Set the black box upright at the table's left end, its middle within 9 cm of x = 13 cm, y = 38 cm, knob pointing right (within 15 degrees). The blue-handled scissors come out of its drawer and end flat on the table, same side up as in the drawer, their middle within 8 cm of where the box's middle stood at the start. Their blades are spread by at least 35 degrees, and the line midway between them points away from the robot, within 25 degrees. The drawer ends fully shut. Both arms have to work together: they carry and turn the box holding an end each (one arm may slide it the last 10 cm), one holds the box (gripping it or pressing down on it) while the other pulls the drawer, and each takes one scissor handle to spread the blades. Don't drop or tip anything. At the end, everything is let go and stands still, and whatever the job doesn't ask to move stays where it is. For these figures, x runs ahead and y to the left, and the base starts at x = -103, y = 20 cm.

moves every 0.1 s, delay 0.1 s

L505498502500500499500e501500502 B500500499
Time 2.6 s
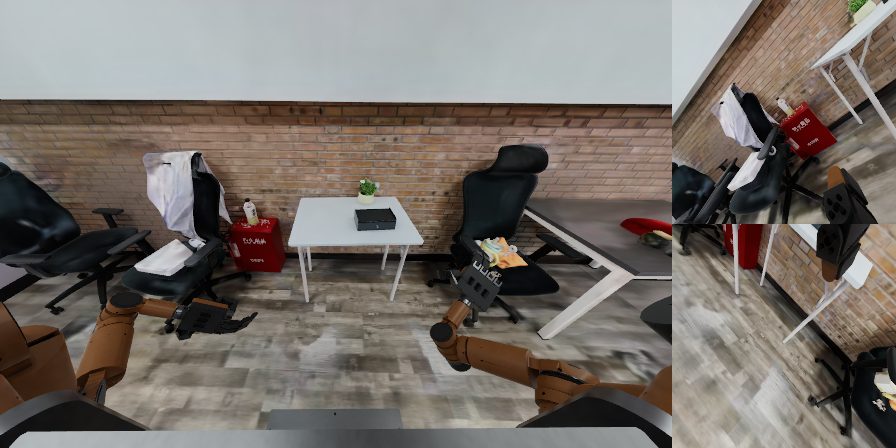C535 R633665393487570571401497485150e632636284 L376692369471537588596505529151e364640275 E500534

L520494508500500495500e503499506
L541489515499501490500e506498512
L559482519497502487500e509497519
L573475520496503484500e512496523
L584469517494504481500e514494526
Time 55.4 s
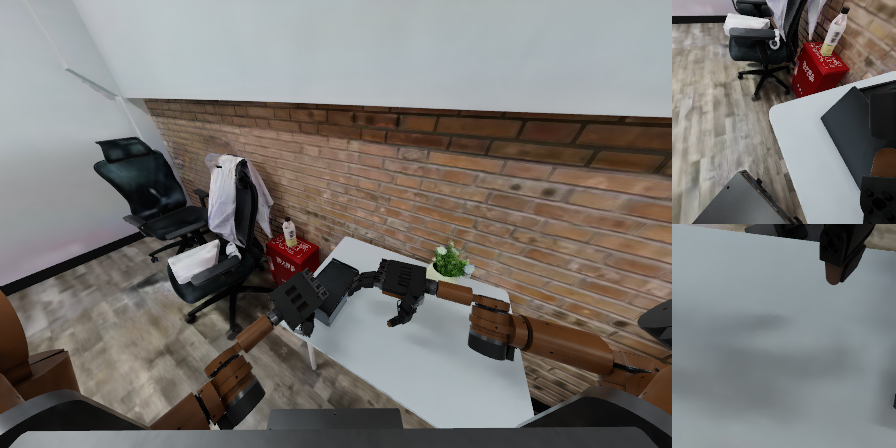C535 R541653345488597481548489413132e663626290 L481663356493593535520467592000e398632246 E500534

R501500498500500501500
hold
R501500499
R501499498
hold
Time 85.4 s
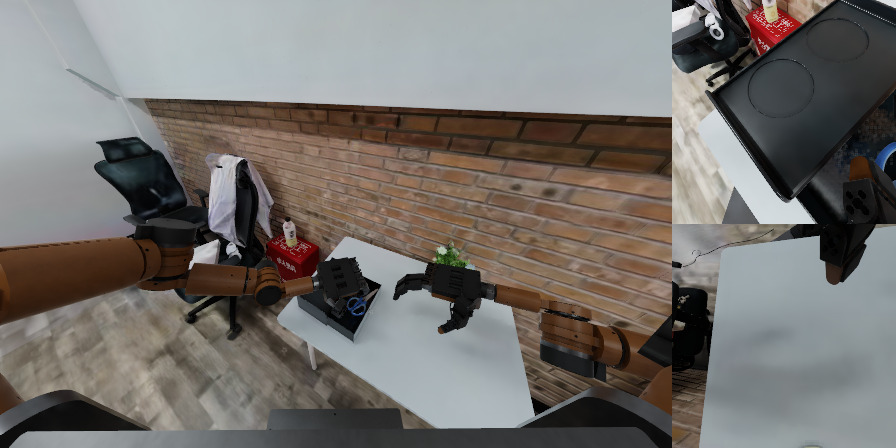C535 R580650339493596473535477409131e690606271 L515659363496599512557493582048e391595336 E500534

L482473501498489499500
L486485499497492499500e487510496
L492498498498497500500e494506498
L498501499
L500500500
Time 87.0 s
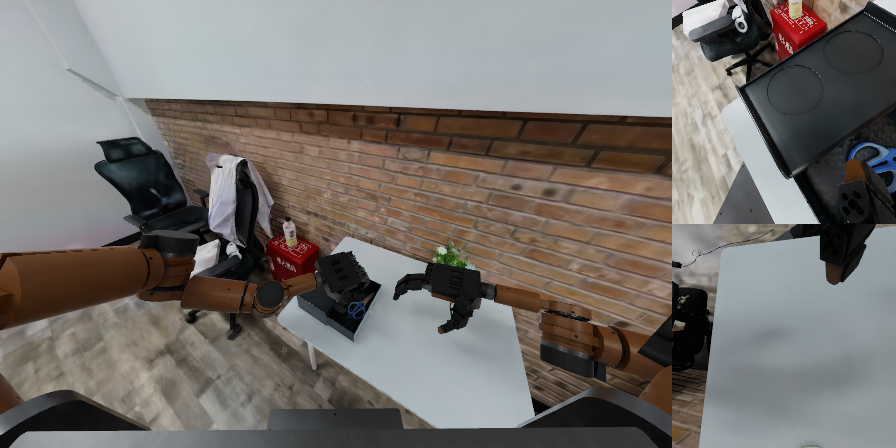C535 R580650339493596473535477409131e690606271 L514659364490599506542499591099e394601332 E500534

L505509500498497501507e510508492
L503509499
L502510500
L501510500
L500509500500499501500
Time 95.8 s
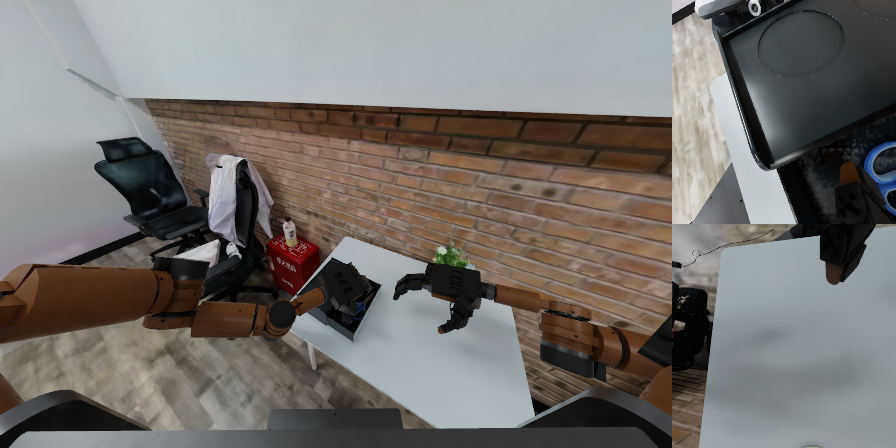C535 R580650339493596473535477409131e690606271 L516673363487599503530501595110e401612321 E500534

L500503500
L501502499
L501502499500501499500
L501502499501502498489
L500502501502503499489
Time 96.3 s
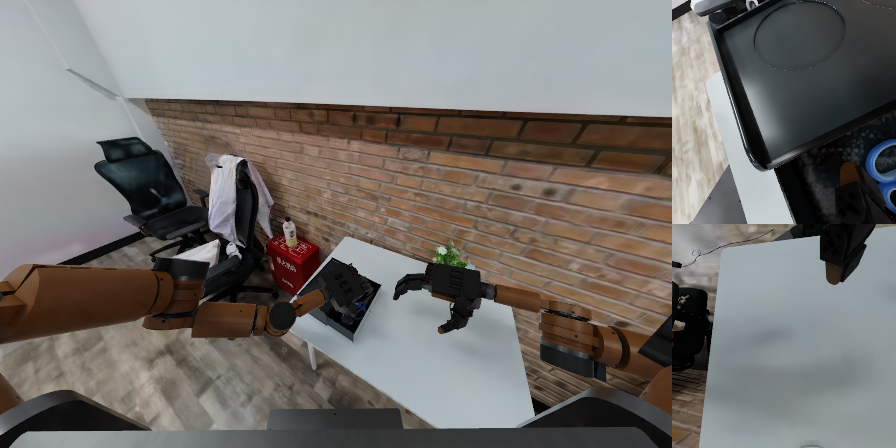C535 R580650339493596473535477409131e690606271 L516673362489599503531500595099e401612321 E500534

L501502500502503499494
L501501501502503499494
L501501500501503499493
L501501501501503499493
L501501501502503499493
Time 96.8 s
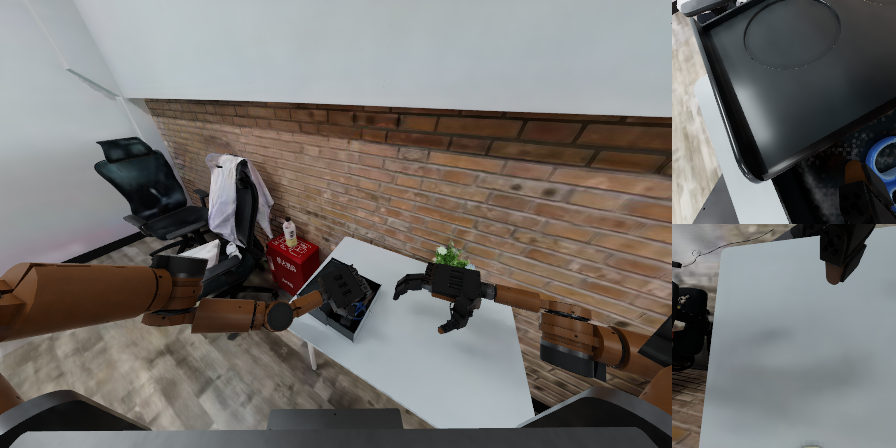C535 R580650339493596473535477409131e690606271 L517674362492600506537498593084e399611323 E500534

L501501501502503499495
L501502500502503499493
L500502501502503499494
L500501501502502499493
L500501501502502500494
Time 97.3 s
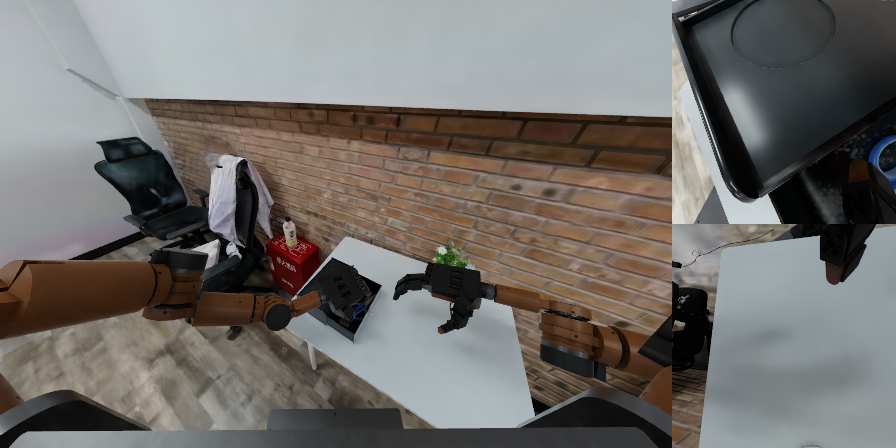C535 R580650339493596473535477409131e690606271 L518675362495599509541494591066e399609325 E500534

L501502500501501500495
hold
hold
hold
hold
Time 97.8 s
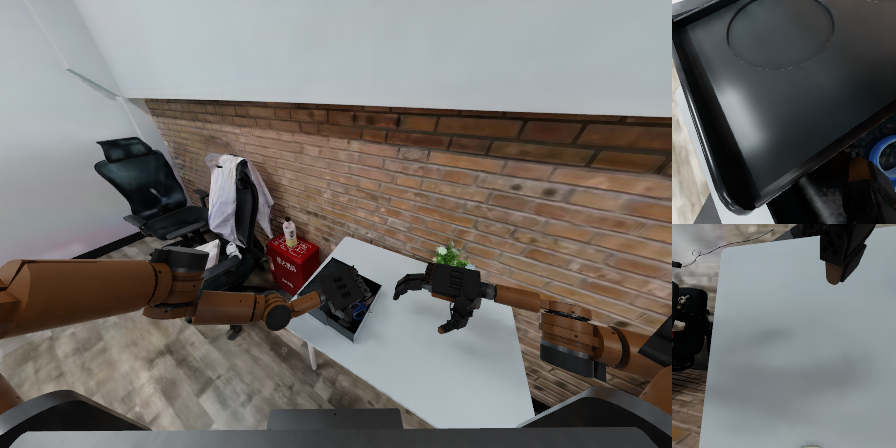C535 R580650339493596473535477409131e690606271 L518675362495599510542493590060e399608326 E500534

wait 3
L500501499500500500493
L500501500500500500493
hold
hold
L500500499
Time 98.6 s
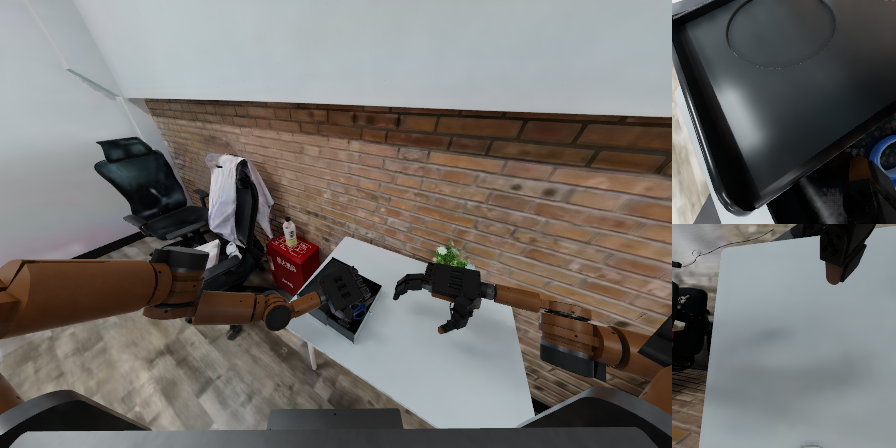C535 R580650339493596473535477409131e690606271 L518675362495599510542493590053e399608325 E500534

L499500499500499500500
L499499500499497500500
L500498500499497500500
L500498499500497500500
L499497500500497500500
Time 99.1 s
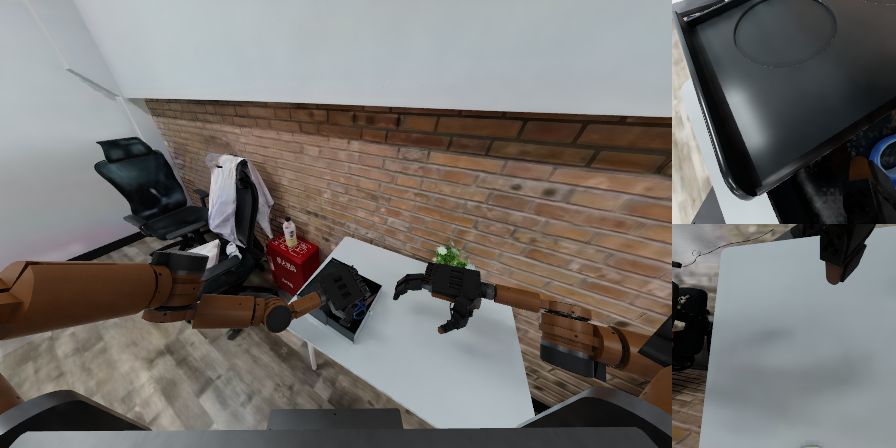C535 R580650339493596473535477409131e690606271 L518674362494599510538493592053e399610324 E500534

L498496499499497500500
L498495500500497500500
L499494500
L499493500500498500500
L499496501
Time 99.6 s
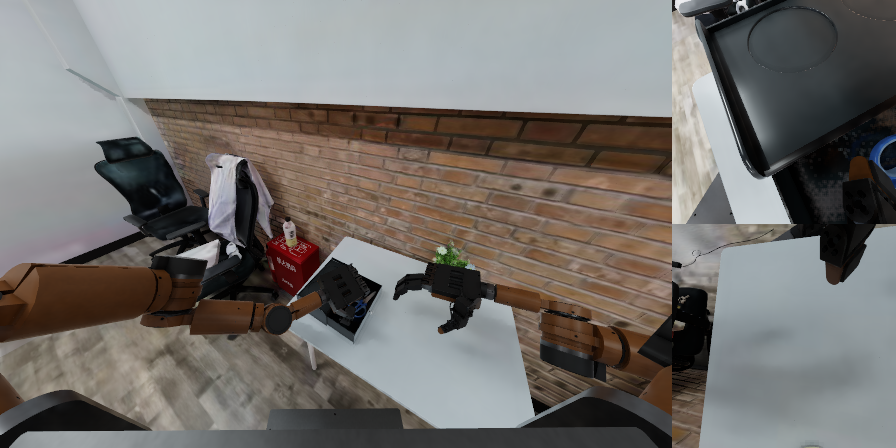C535 R580650339493596473535477409131e690606271 L517671363494599510534493594053e399612322 E500534

hold
hold
hold
L499497500
L499494500
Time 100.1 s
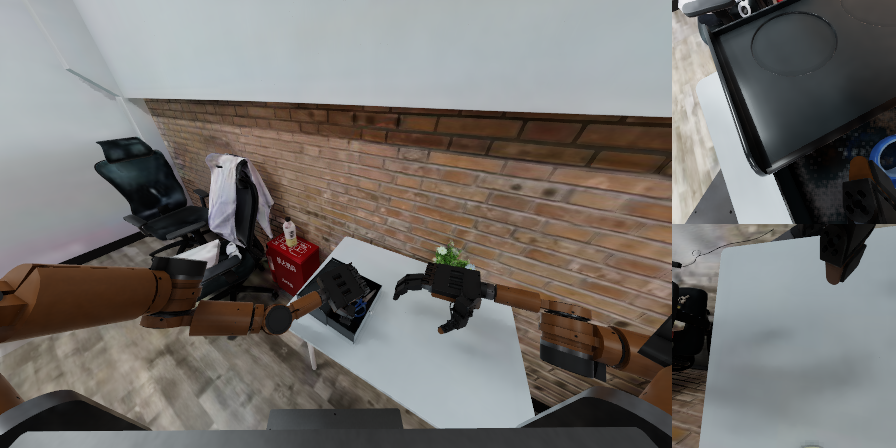C535 R580650339493596473535477409131e690606271 L517670362494599510534493594053e398613322 E500534

L500490500
L500487500
L500483500
L500481500
L500481500
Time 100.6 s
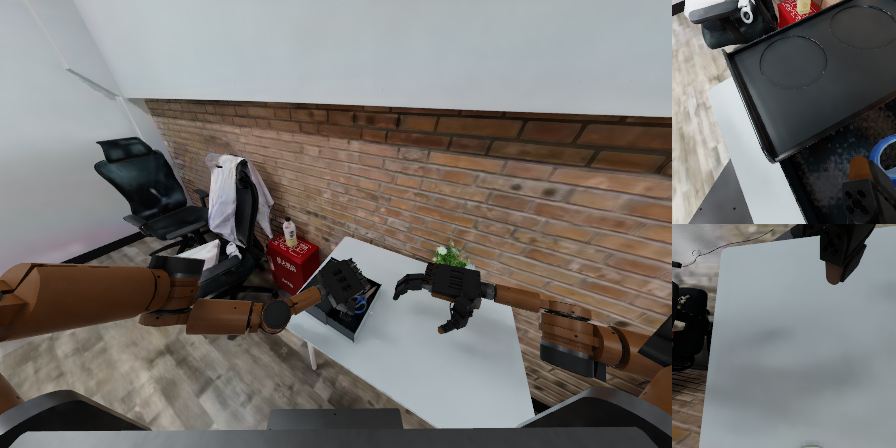C535 R580650339493596473535477409131e690606271 L517663362494599510534493594053e397612323 E500534

L500481500
L500483500
L500485500
L500492500
hold
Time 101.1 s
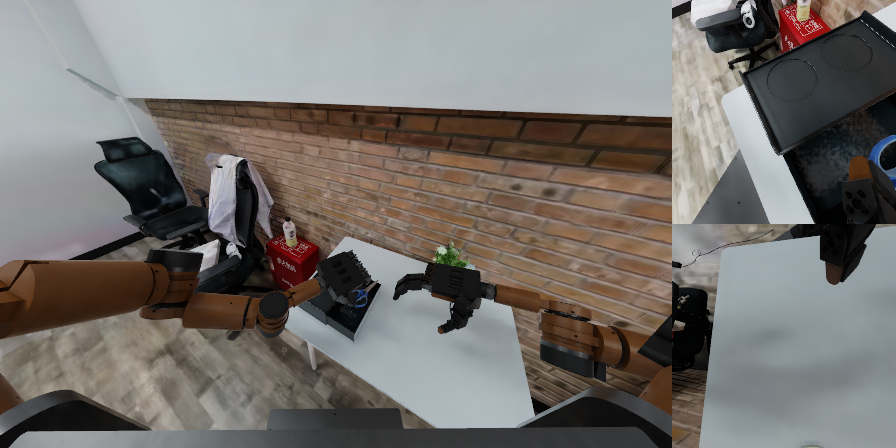C535 R580650339493596473535477409131e690606271 L517655362494599510534493594053e397609326 E500534

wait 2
B496497495
B493493491
B491489487
B488485484
B487484482
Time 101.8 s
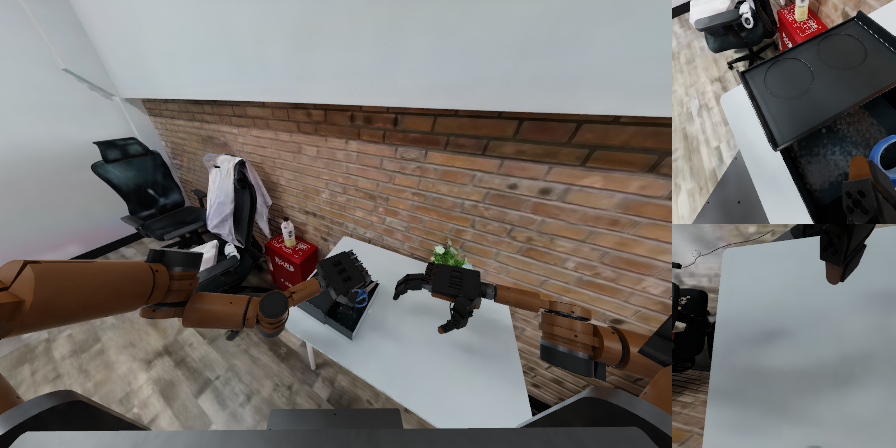C534 R577649334493596473534477409131e687605265 L514653358494599510535493593053e393608323 E500534

B486483481
B486484480
B486484480
B486484480
B486484480
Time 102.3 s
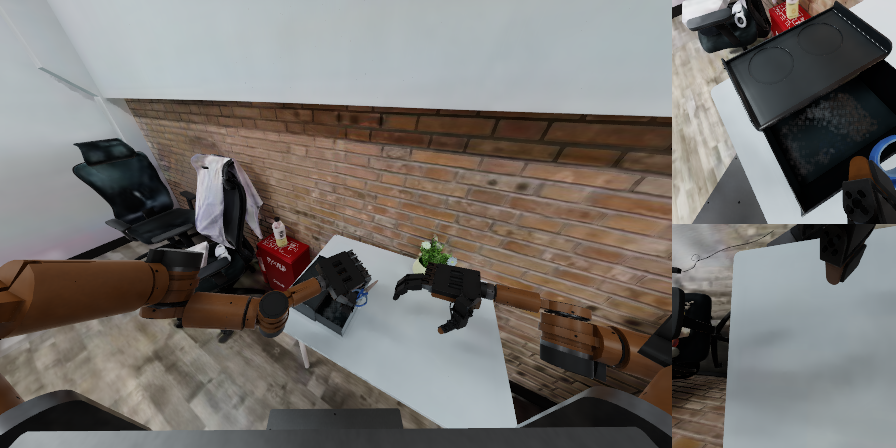C535 R582648332493596473535477409131e692604265 L518652356494599510534493594053e398606319 E500534

B486484480
B485484479
B485484480
B485484479
B486483479
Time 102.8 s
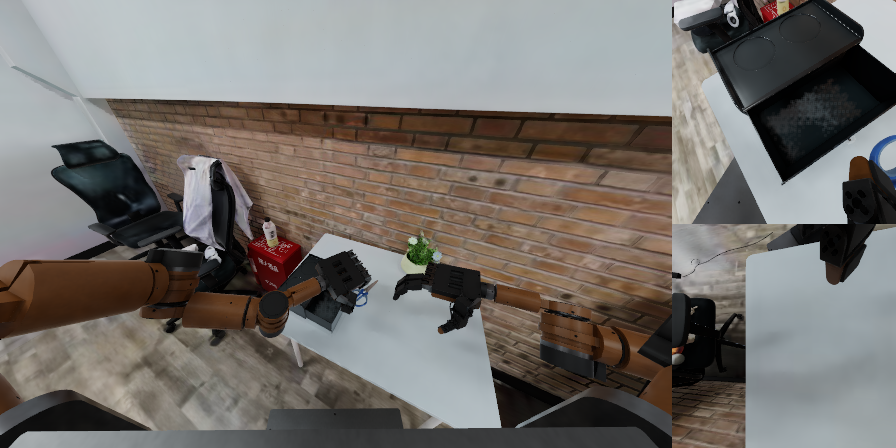C535 R579650333493596473534477409131e689606264 L517654357494599510535493593053e396608322 E500534

B486483479
B486483480
B486484480
B486484480
B486484480
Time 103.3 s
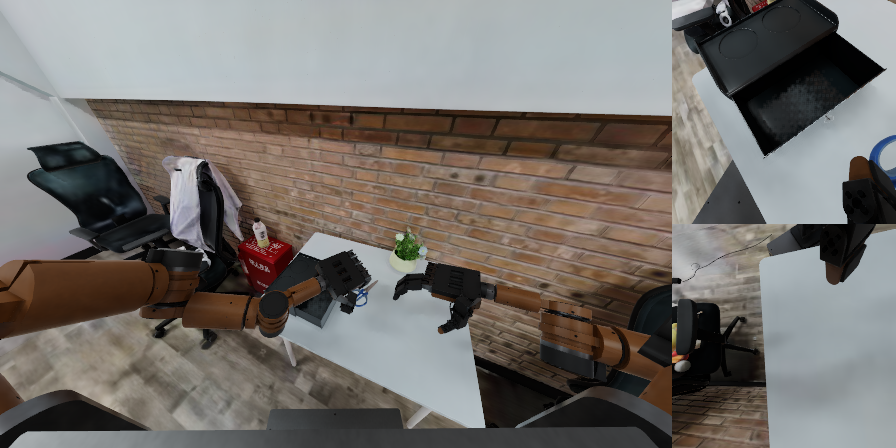C535 R576650334493596473534477409131e686606266 L513654357494599510534493594053e393608321 E500534

B486484479
B486483479
B486483479
B486483480
B486484480
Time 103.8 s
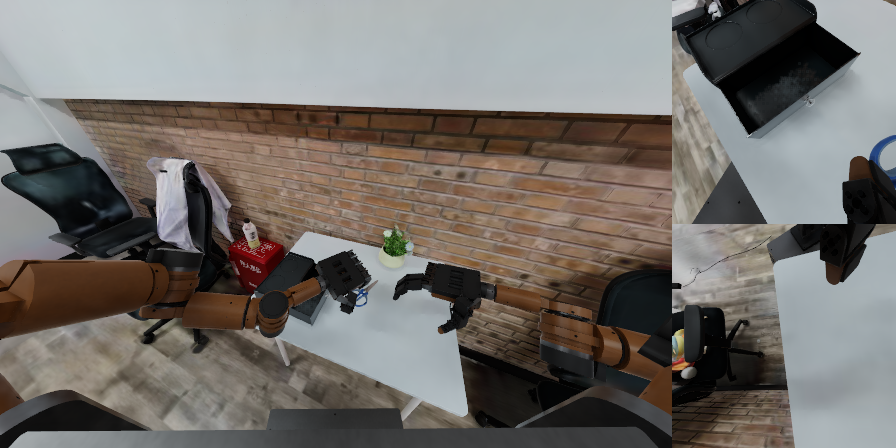C535 R578653335493596473534477409131e687609267 L515658359494599510535493594053e394612323 E500534

B486484480
B486484480
B486484479
B486483479
B486483479
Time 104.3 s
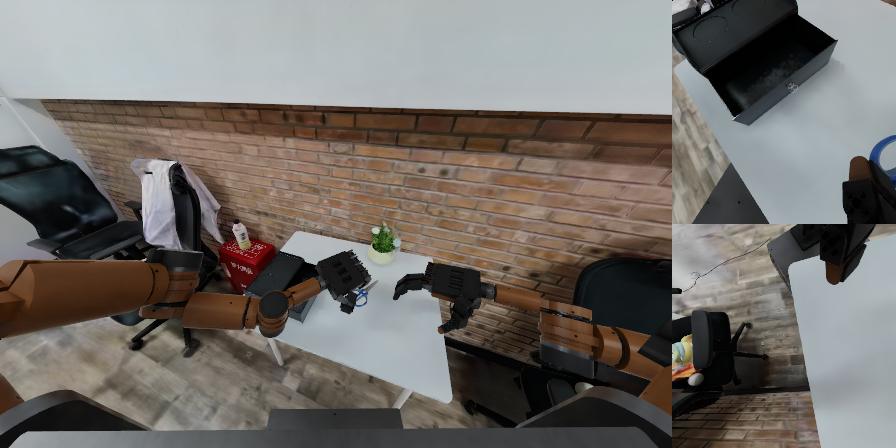C534 R579645334493596473533477409131e688601264 L516650358494599510536493593053e395604324 E500534

B486483480
B486483480
B486483480
B486484480
B486484479
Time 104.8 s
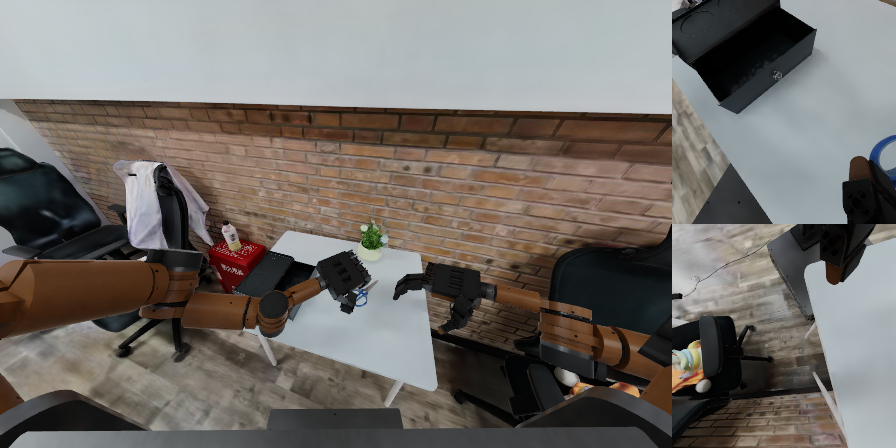C534 R581650334493596473534477409131e690606265 L518654358494599510535493593053e397608323 E500534

B486484479
B489487484
B492491489
B495495492
B497497494
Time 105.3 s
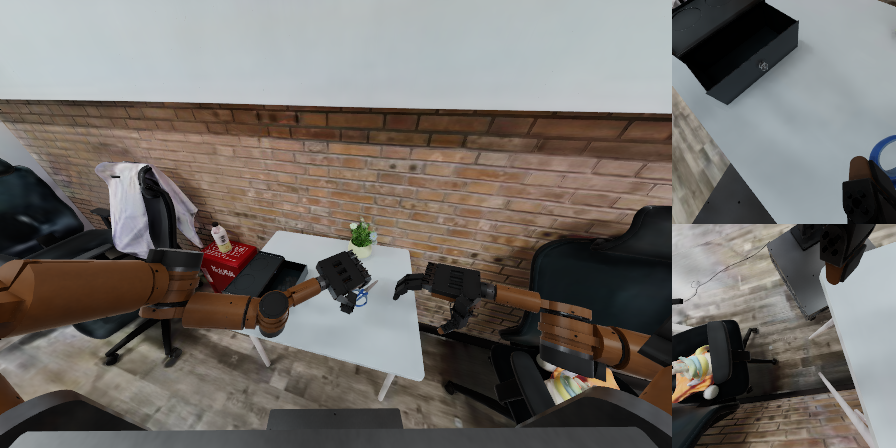C535 R576651338493596473535477409131e686607271 L513655361494599510534493594053e392610324 E500534

hold
hold
hold
hold
L496504500
L491508501500498499500
